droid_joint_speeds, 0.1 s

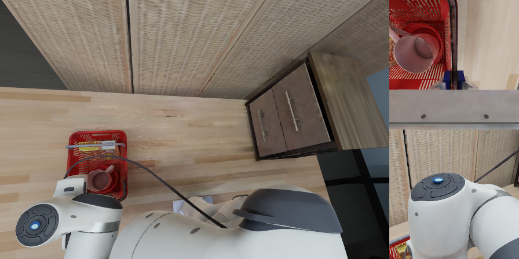R joints 26 1 50 -150 -2 151 32, 97 428 156, 0 0 -100, -100 -3 0, 9. Camera 150 251 868, 28 -31 -91, -9 -95 30

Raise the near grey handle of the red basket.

[0.00, 0.00, 0.00, 0.00, 0.00, 0.00, 0.00, 1.00]
